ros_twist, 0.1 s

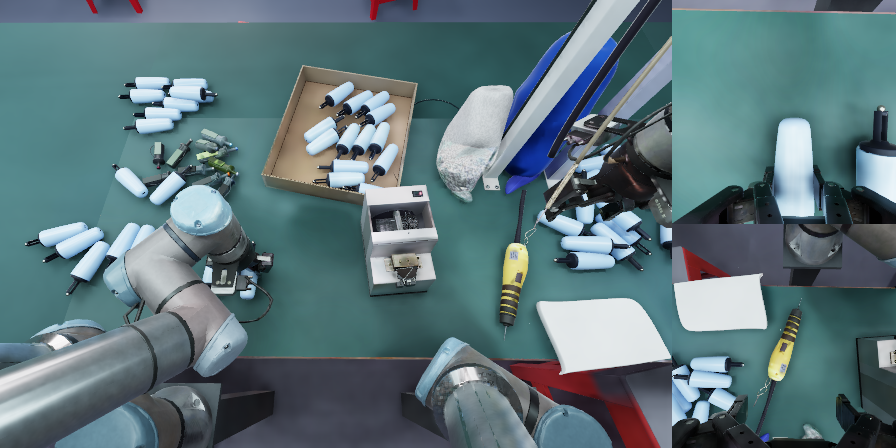R 339 -390 261, 0 1 -100, 0 100 1, 88. L 312 204 24, 1 0 -100, -1 100 0, 39. Camera 86 0 757, 43 1 -90, 1 -100 -1

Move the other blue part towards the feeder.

right_twist: {linear: {x: 0.000, y: 0.000, z: 0.000}, angular: {x: 0.00, y: 0.00, z: 0.00}}
right_gripper: {position: 0.087}
left_twist: {linear: {x: 0.001, y: -0.065, z: 0.046}, angular: {x: 0.00, y: 0.00, z: 0.00}}
left_gripper: {position: 0.000}
